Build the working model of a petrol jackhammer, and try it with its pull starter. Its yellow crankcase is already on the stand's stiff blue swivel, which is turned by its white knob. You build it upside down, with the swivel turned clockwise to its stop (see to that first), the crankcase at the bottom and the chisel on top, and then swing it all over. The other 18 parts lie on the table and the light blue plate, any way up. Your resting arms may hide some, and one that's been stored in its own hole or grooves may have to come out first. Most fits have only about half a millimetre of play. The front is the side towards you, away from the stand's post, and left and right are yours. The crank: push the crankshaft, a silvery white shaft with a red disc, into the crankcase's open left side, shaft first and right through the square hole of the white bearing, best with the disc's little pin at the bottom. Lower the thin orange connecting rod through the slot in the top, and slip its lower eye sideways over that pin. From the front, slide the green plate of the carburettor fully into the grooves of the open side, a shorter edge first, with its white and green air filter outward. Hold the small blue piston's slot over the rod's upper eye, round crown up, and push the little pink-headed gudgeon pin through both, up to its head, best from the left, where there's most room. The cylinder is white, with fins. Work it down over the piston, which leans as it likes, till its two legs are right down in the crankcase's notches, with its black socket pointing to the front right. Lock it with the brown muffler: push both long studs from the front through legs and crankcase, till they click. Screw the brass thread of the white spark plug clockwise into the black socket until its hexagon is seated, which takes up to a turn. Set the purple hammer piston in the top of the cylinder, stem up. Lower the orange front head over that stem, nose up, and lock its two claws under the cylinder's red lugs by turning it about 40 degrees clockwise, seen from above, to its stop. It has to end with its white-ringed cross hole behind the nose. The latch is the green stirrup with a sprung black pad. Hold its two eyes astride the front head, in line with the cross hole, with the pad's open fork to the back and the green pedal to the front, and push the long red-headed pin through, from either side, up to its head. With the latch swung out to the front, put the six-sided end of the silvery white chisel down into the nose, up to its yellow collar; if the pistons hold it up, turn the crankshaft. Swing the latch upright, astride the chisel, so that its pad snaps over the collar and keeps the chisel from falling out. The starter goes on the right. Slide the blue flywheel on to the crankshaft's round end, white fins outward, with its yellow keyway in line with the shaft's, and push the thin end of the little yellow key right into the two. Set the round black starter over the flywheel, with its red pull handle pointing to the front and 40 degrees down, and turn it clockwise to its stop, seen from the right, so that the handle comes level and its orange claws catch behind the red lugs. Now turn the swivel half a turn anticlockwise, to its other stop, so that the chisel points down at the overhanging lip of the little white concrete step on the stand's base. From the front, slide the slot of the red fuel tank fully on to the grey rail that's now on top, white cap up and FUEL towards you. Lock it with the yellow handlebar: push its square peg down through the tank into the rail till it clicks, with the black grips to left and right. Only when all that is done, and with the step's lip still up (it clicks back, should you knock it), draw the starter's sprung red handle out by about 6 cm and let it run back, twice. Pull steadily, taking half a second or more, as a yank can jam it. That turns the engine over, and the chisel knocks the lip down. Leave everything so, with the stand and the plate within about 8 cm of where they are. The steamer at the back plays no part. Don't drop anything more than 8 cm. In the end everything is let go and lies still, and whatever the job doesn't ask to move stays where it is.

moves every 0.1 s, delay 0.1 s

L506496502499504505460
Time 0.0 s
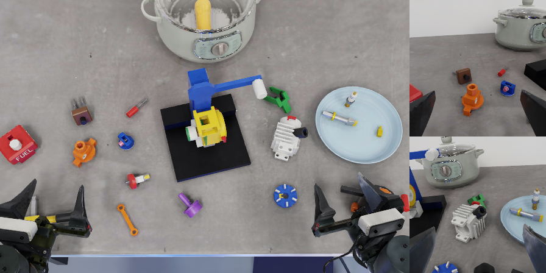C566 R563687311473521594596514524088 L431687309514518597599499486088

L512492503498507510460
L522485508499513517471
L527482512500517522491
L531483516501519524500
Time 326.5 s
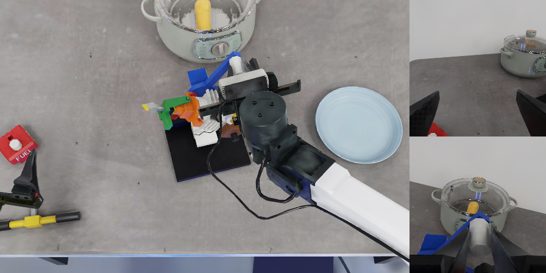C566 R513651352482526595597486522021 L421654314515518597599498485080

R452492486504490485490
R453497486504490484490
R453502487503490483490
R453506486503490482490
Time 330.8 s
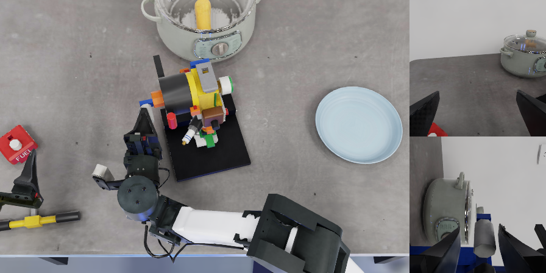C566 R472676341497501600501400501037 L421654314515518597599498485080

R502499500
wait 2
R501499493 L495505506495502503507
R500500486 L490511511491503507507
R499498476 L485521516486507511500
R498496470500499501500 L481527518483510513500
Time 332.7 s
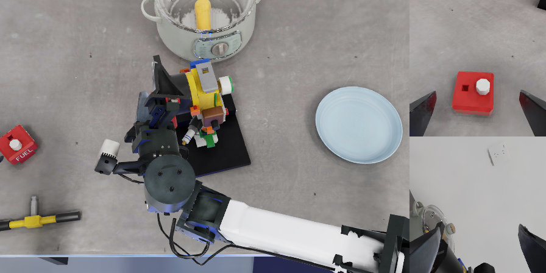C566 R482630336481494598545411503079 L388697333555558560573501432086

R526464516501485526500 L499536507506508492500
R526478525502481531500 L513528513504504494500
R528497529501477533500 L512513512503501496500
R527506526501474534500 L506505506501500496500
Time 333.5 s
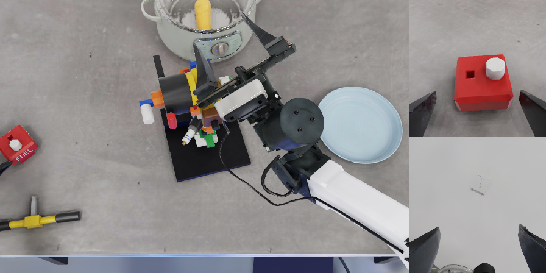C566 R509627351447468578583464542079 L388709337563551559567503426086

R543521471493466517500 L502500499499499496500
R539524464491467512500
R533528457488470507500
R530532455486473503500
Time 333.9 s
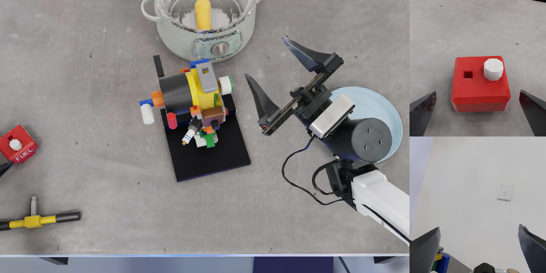C566 R525635342429463560569482570079 L389709336564549559568500426086

R525534454485476499500
R523536454483479496500
R515529463486484496500
R509522473489489496500
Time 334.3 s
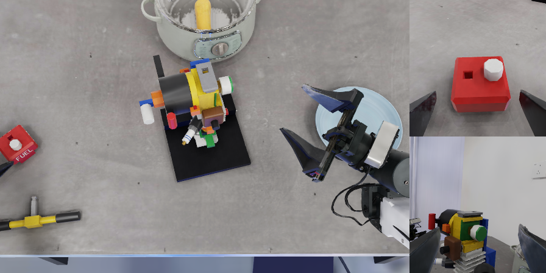C566 R536647326414473544547496588079 L389709336564549559568500426086

R504512486493495498500
R501506494497498499500
R500503499
R500502501
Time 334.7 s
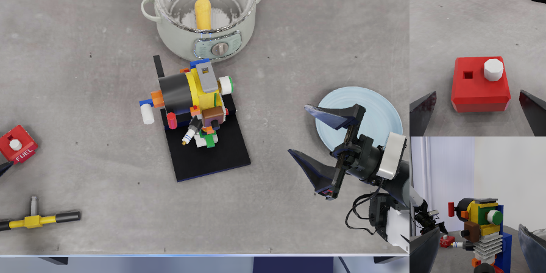C566 R537651321411478540541501591079 L389709336564549559568500426086

R500502501
R500502501
hold
hold
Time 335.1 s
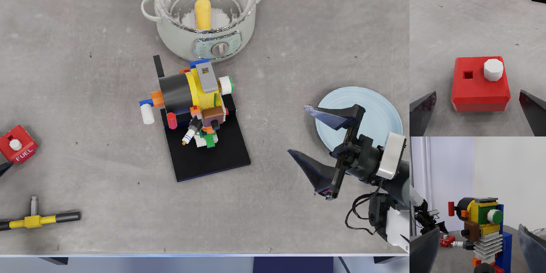C566 R537651321411478540541502591079 L389709336564549559568500426086

hold
hold
hold
L506504503
L510508506
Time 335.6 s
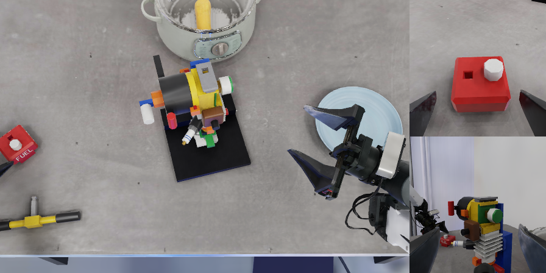C566 R537651321411479540541502591079 L389709336564549559568499427086

L510508507499499501500
L507504507
L504502506
L504503506
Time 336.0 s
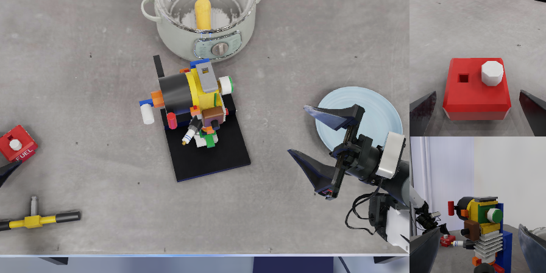C566 R537651321411479540541503591079 L392712338564549559569498428086

L504503506
L505503506
L504503505
L504503505
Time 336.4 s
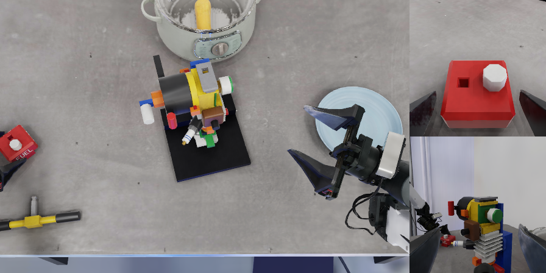C566 R537651321411479540541503591079 L394713340564549559569497428086

L502502504
L500501503
L499500501501501501460
L500500501501501501460
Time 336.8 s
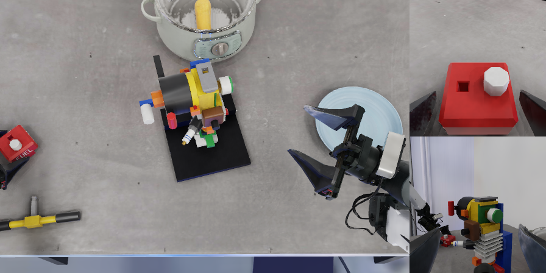C566 R537651321411479540541503591079 L394714341564549559569498428073

L501500500500501501460
L500500500500500501460
L500501500500500501460
L500501500500500501460
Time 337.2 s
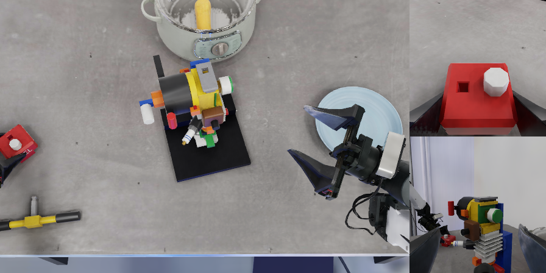C566 R537651321411479540541503591079 L394714341564549559569498428064

hold
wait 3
L502485502
L504469504500501500490
L516455515499504500490
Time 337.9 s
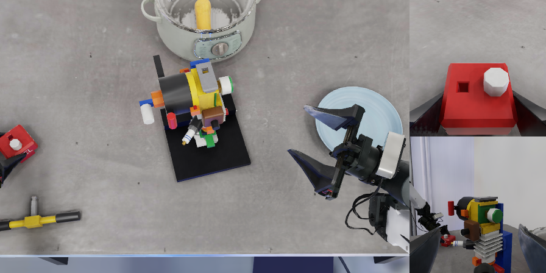C566 R537651321411479540541502591079 L395712341563551558569499427064

L527450525499506499490
L539452527498508499490
L541455524497507499490
L542456520497506500490
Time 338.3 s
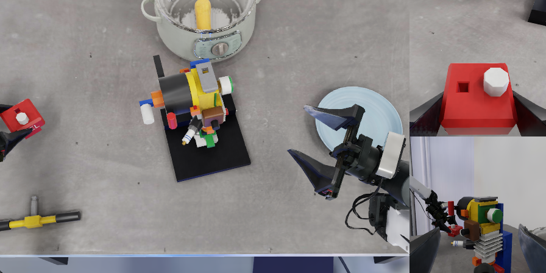C566 R537651321411479540541502591079 L407694351567555550561499420064

L543455517498506500490
L545454512498506500490
L545454508498506500490
L546453504499505500490
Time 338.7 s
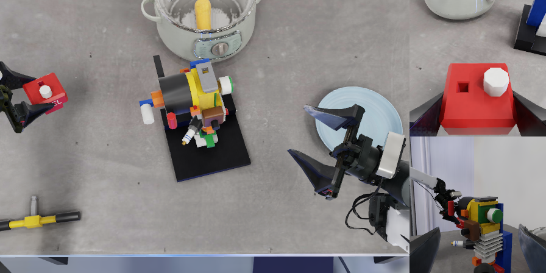C566 R537651321411479540541502591079 L423679357569559542553498415064

L546453501500505499490
L546453496500504499490
L546454493500504499490
L545454489500504499490
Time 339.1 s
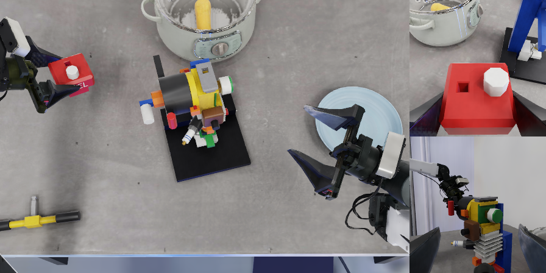C566 R537651321411479540541502591079 L441664357570561537547499412064

L544454486501504499490
L542454482501504499490
L542454479501504498490
L540455475501504498490
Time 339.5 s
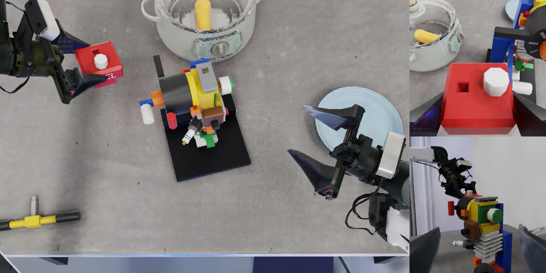C566 R537651321411479540541502591079 L456650352571562533542500409064

L538455471501504498490
L535455467501503497490
L533456465501503496490
L533459463501503496490
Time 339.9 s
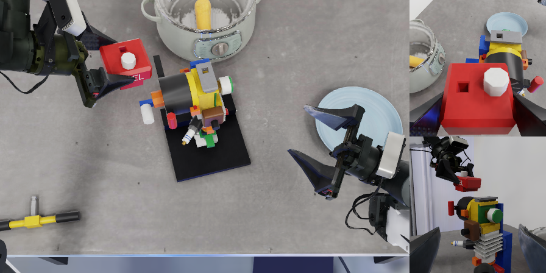C566 R537651321411479540541502591079 L472633340573561529537500407064

L534462462502504496490
L535478470502504495490
L535493481502503494490
L536500490502502494490
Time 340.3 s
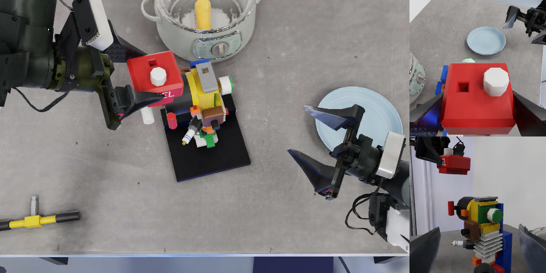C566 R537651321411479540541502591079 L484627328577559525532499405064

L534506495503502494490
L531510496504502493490
L529514497504502493490
L520504500504501494490
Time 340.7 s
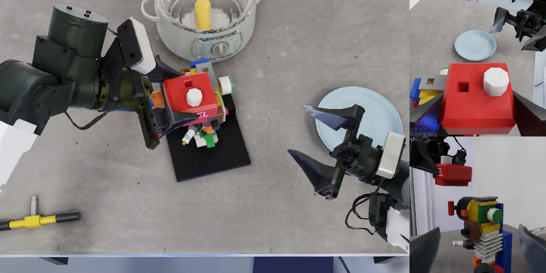C566 R537651321411479540541502591079 L496635325579557522529497404064

L517501500504501493490
L515502498504501493490
L516505497504502494490
L513501499504501494490
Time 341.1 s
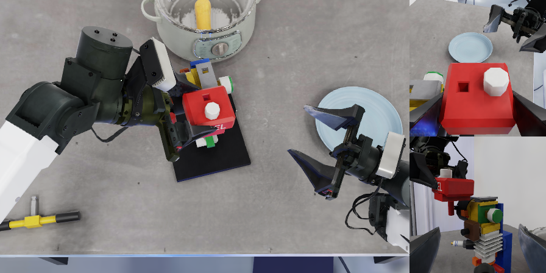C566 R537651321411479540541502591079 L503642323581554520527496404064

L511497500504501494490
L509494500504501495490
L505491504504501496490
L502490508503500496490
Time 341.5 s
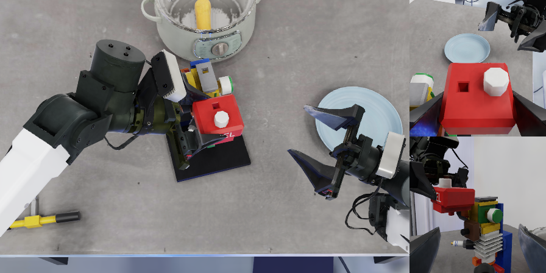C566 R537651321411479540541502591079 L505645322582553520526496403064

L501489510503500496490
L501489510503501496490
L501489510503502496490
L502489507503502496490
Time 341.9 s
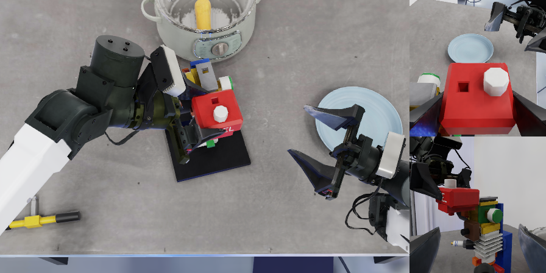C566 R537651321411479540541502591079 L505645325582553521527496404064

L502490503503502496490
L502489500503502496490
L502489500503502496490
L502488501503501496490
L502488501503501496490
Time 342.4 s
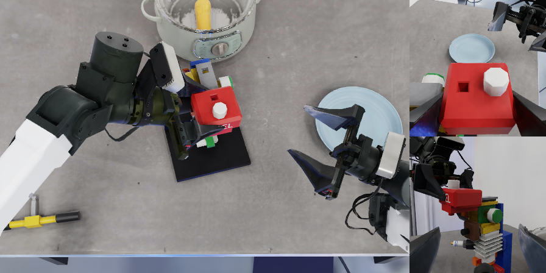C566 R537651321411479540541502591079 L505645326583552521527496404064

L502490501502501497490
L501493500
L501497500
hold
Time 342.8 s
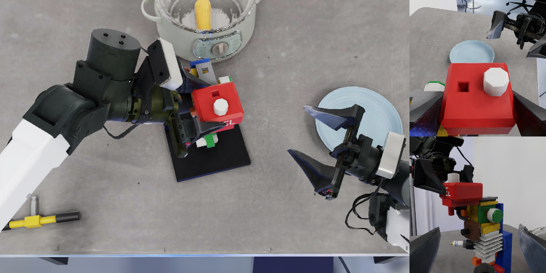C566 R537651321411479540541502591079 L505643327584550521526497403064

hold
L500499503
L499497505500501499490
L499499504
L500502501
